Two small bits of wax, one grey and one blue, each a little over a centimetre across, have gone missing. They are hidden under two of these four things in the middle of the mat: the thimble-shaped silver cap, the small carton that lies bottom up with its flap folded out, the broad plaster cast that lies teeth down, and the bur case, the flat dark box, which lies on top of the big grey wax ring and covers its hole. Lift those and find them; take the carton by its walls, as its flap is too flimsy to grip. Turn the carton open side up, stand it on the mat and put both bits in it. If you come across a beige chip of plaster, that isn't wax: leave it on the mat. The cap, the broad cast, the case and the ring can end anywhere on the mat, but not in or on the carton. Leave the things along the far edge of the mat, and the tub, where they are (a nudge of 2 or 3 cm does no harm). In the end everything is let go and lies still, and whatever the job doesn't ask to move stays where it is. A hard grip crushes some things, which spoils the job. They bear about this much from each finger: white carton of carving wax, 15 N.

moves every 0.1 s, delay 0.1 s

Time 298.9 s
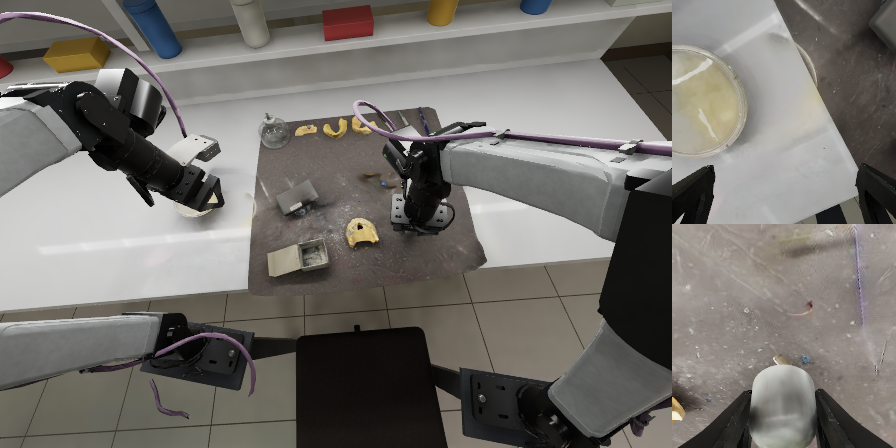C565 R534633306500600495599499485033 L426609317508599515592499460079

R540479518503499500500
R541493519503498499500
R537500520504496500500
R528504518505495500500
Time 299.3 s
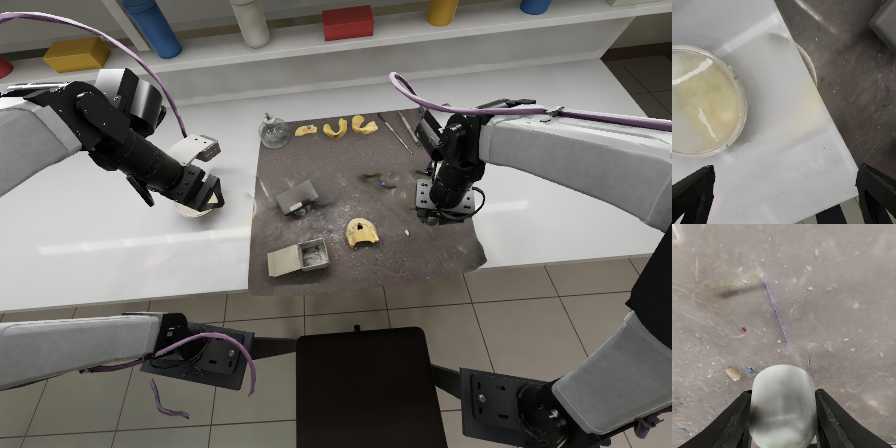C565 R546629310500600495598499481033 L426609317508599515592499460079

R517516514504495500500
R507528510504495499500
R501528509504495499500
R499523509504496499500
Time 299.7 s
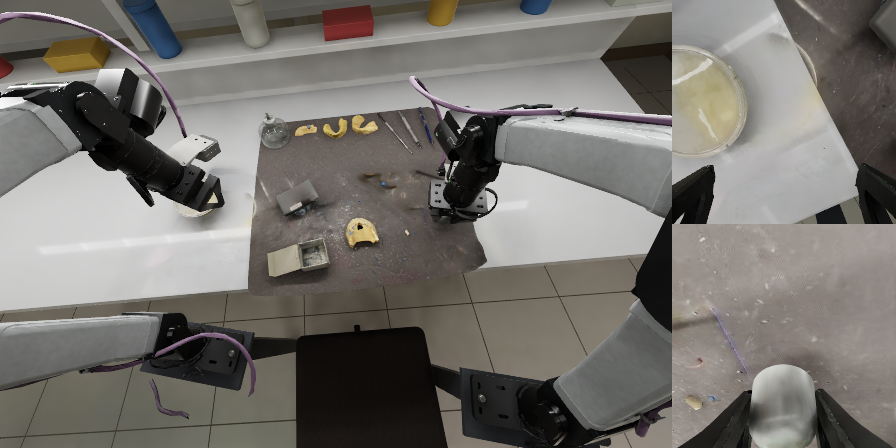C565 R553635312499600494598499482033 L426609317508599515592499460079

R499514513506497500500
R498511514507497500500
R499508511506497500500
R499507510505497500500
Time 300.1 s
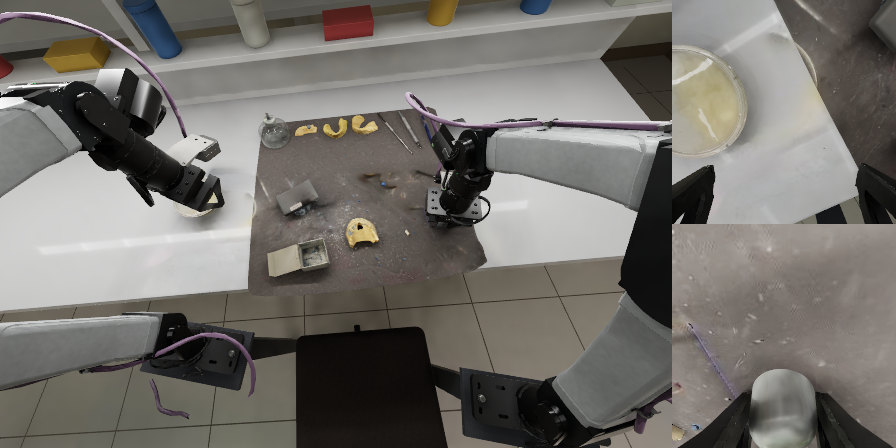C565 R553640312499600494598500482033 L426609317508599515592499460079

R500507509504497499519
R499507509504498499519
R498508508504498500512
R496508508504498501500
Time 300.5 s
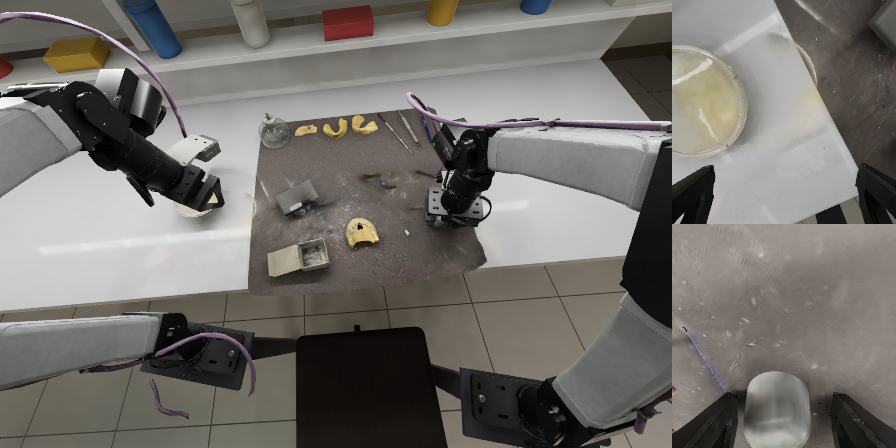C565 R554639312501600495598499483051 L426609317508599515592499460079

R496508508504498501500
R496508508504498501500
R496492508504498501500
R496476508504498501500
R494458510505497501500
R492440513505496501500
R481444522508493501500
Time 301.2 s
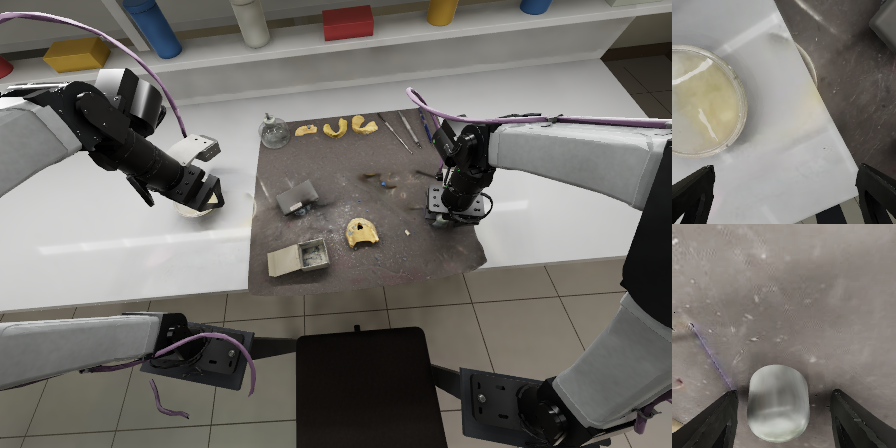C565 R553636313501600495598498483051 L426609317508599515592499460079

R471456526509489501500
R465473526508486500500
R464486527506485499495
R466496529506485499495
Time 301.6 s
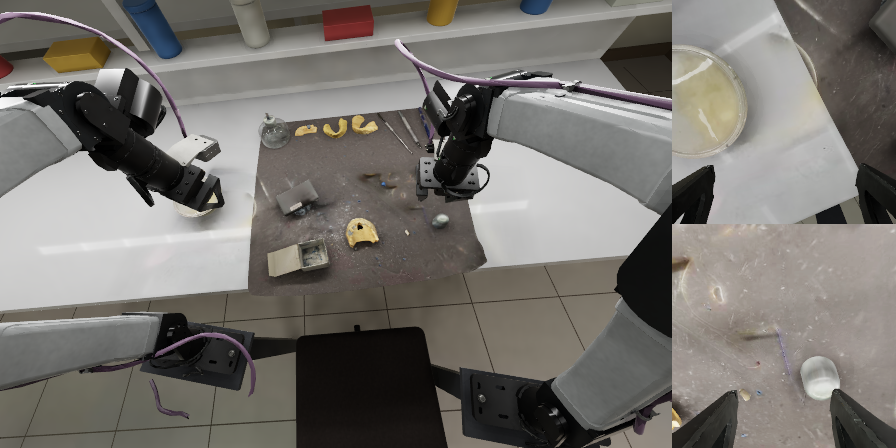C565 R545624322498600503600502491050 L426609317508599515592499460079

R467499531506485498494
R476496524506488498494
R474494526508488499494
R474494526508488499494
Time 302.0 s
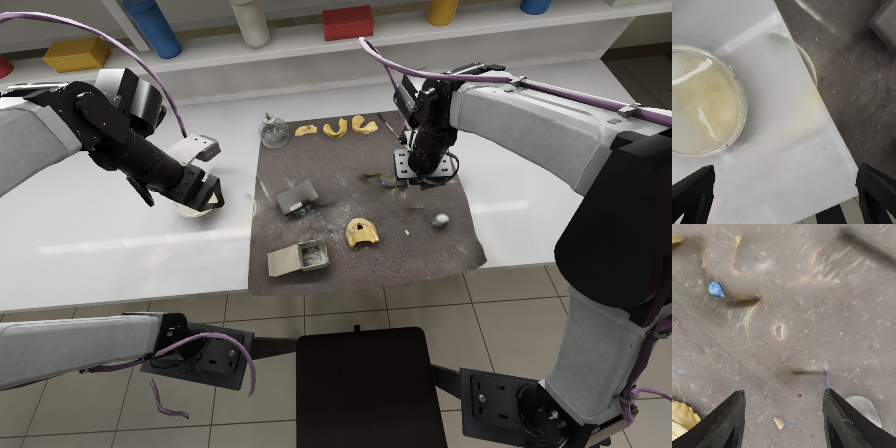C565 R535625330498600506600502503042 L426609317508599515592499460079

R472494529508488499495
R474495526507489499500
R482495517506491498500
R488499512505493498500
